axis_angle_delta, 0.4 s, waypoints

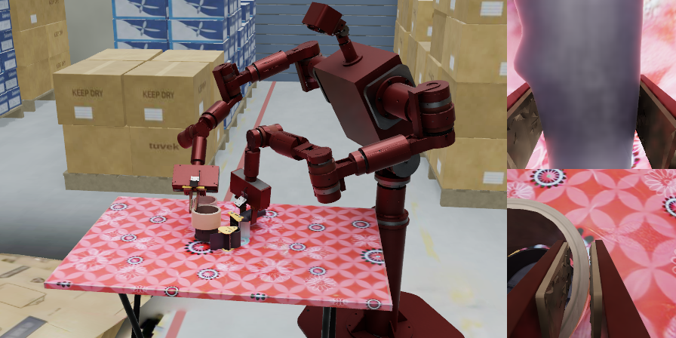R 587 31 103, 30 69 -66, 93 -37 3, 9. L 404 19 42, -1 -19 -98, 39 -91 18, 42. Camera 991 1675 845, -32 -88 -34, -94 34 0

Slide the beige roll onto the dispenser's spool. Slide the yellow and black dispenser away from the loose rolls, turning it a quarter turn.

right position: 0.1 0.2 -0.3; rotation: -0.93 0.37 -0.06 1.7; gripper: 0.0
left position: 0.0 0.0 0.0; rotation: -0.43 0.42 0.80 0.1; gripper: 0.0
